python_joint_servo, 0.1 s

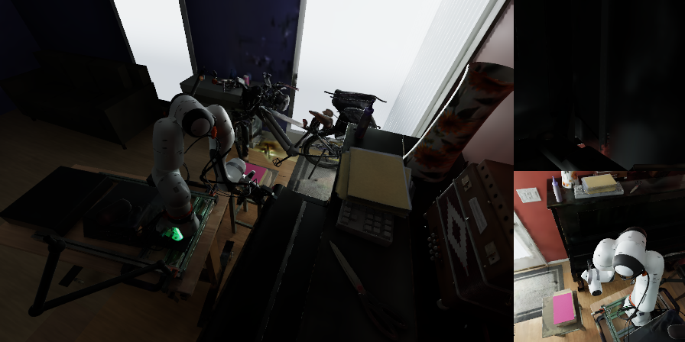R joints 49 12 -4 -155 -120 121 77, 204 -428 116, -15 -90 -42, 5 42 -91, 88. Camera -556 -518 1102, 69 17 -70, 23 -97 0
arm.servo_j([0.863, 0.208, -0.071, -2.705, -2.088, 2.117, 1.353])
arm.gripper.move(0.088)

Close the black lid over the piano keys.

arm.servo_j([0.875, 0.282, -0.054, -2.683, -2.099, 2.096, 1.417])
